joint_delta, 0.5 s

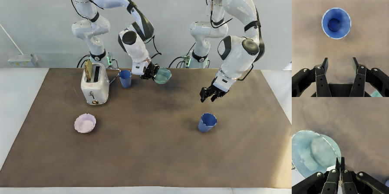R joints 18 1 22 -126 29 130 -1, 377 16 143, -15 36 -92, 39 -84 -39, 4. L joints -8 2 -4 -116 -10 119 -13, 558 295 176, 2 -16 -99, 17 -97 16, 58. Camera 1047 -36 891, -58 1 -82, 0 100 1

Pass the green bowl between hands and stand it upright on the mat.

R502551499574455473543496 L471344474337424556429501
